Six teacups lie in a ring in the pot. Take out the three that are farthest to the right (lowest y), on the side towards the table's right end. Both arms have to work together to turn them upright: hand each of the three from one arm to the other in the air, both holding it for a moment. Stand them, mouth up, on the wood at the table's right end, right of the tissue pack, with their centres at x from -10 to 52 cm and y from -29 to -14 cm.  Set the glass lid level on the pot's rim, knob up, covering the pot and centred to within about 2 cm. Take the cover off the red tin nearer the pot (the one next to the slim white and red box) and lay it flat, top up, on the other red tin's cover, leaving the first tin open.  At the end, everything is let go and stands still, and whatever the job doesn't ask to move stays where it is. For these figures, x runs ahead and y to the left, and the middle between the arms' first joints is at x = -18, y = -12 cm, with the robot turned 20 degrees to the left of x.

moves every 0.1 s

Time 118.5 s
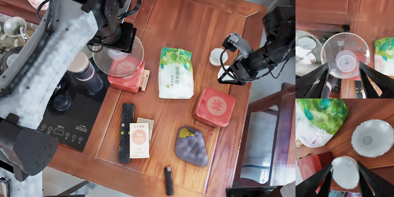C576 R560648305449585491560543567055 L477630322500597523598505481069

R500508501 L505509499501500504500
R500509501500500498500 L504507500502500504500
R500509502 L504507501502500503500
R500509501 L503508501501500503500
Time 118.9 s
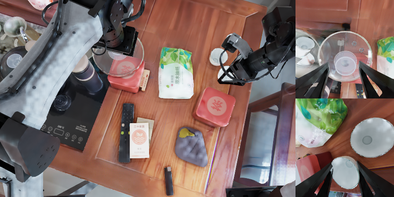C576 R560649305449586491560543567055 L478633322497597523598507481069

R501510501 L503507501
R500510501 L502507501
R500510501 L502508500
R499508501 L502505500
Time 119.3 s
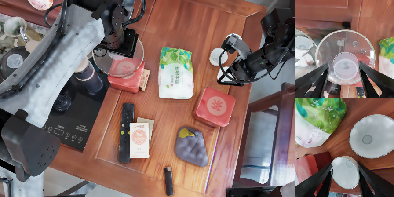C576 R560650305450586491560543567055 L478635322497597522598508481069

R500507501 L503500501
R499506501 L503498501
R499506501 L503498500
R499505501 L502499500
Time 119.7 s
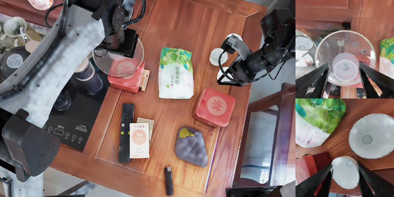C576 R561651305450586491560542567055 L478635322496597523598508481069

R500504501 L502499500
R500503501 L502499500
hold
hold
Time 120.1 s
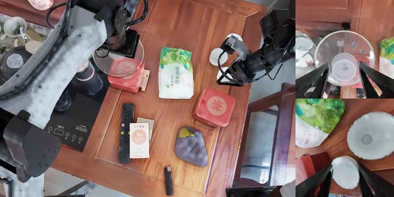C576 R561652306450586491561542567055 L478635322495597524598509480069

hold
hold
R500501500499500499515 L500499500501500500495
R500501500499500499515 L500499500500500500495
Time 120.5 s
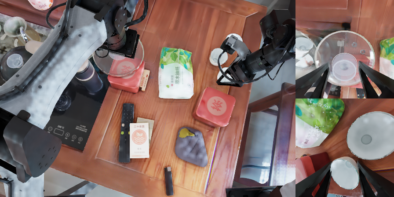C576 R561652306450586491561542567064 L478635322495597524598510481066

R500500500500500499510 L500499500500500500490
L500499499500500500490
L500499499500500500490
L500500499500500500490
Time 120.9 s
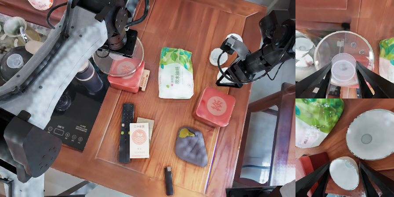C576 R561652306450586491561543567069 L479635322495597524598510480055

L499500500500500500490
L499500500500500500495
L499499500500500500495
R506488501 L499489500499500498495
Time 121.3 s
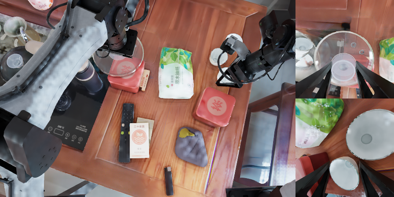C576 R561652306450586491561543567069 L479635322495597524598510480054

R512478502 L499479501499500495505
R510462504504495494500 L489479513499500495500
R506448506508489489500 L477483525500500495500
R482447504513485488500 L461492530
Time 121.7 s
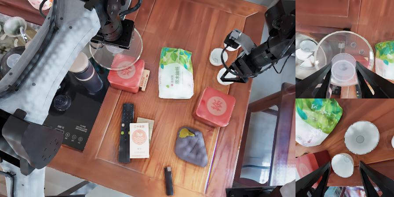C576 R563646308456589492562537570069 L476630327499597525598505482054

R459449499516483489500 L452501527
R439457495517483492529 L450501518498503500500
R434464498518486495529 L453498514499505499500
R437470505519490498515 L454495507501505499500
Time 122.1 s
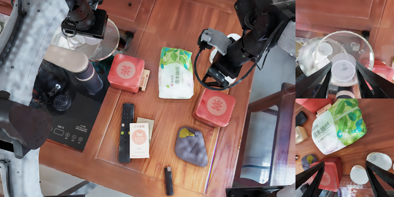C576 R543637305465594495547523585097 L458632333498598522599506485054

R437471510520493501500 L453495502501505498500
R435472512521494503500 L459492496502505498500
R432470513522495504500 L461486495504504499500
R430470514522495505500 L475486497504504500500
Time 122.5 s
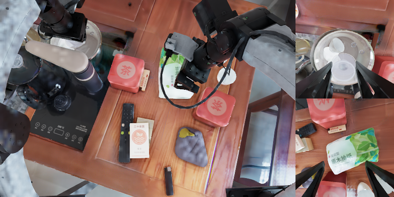C576 R522635303465594504538510592097 L445634330499598519599504484054

R428471515522495506500 L488486501505504500500
R428477516520495506500 L498486503505504500500
R428485515518495505500 L500486503504503499500
R429493513517496504500 L500486503504502499500
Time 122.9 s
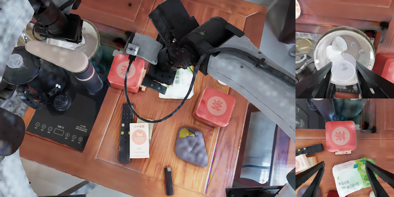C576 R499632304461591515529496596097 L443634330499598519598504482054

R430494512517496503500 L500486503504502499500
R442496511516497501500 L500486503504502499500
R453499512514498499500 L500487503504501499500
R474496512511500499500 L499488503504501499500
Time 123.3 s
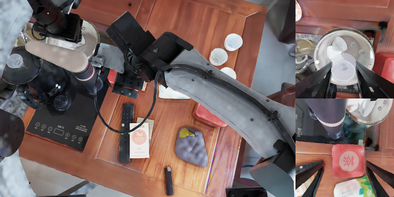C576 R481636303462590522522485596097 L443633330499598520598505480054

R488492513508501500500 L499490502503500499500
R496487512506502502500 L499495502
R495484511506502503500
R495485510505501503500 L501503500
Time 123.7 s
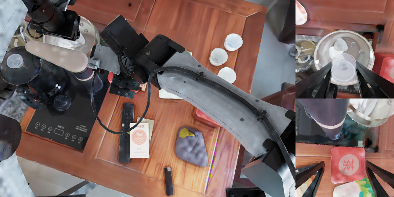C576 R480637304464590525522482596097 L443630331500597523598505480054

R495485509505501503500 L501503500
R495487508504501503500 L501503500
R496492505503500502500 L501503500
R498495503 L501503500
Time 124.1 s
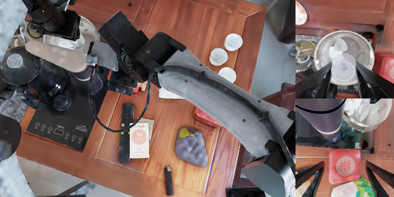C576 R479635305462588528523480595097 L443630331500597523598505480054

R499497501 L500503500
R499497500 L500503500
R500498500 L500503500
R500498500 L500503500
L500503500
L500502500
R500498500 L500502500
L500502500
L500502500
L500502500
L500502500
L500502500
L500502500
L500502500
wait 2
